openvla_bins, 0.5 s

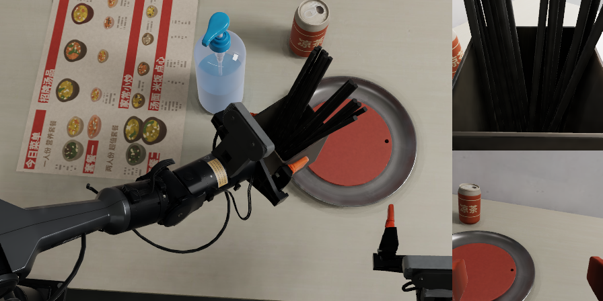R 291 92 759, 7 -88 47, 98 -2 -19, 100. L 86 -15 824, 75 -35 56, 57 77 -28, 85. Camera 941, 0 -33 -94

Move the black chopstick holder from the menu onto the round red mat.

128 128 128 128 128 128 255 169 115 144 130 129 129 176
